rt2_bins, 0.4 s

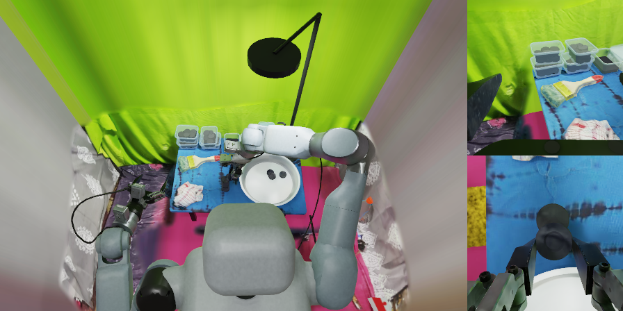R 484 33 122, -1 31 -95, 100 0 -1, 34. L 423 327 248, 93 -26 -26, -27 -96 -1, 101. Camera -104 22 1216, 54 -1 -84, -3 -100 -1

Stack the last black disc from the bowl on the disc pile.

0 127 137 125 128 128 128 189 128 128 128 128 128 128 0
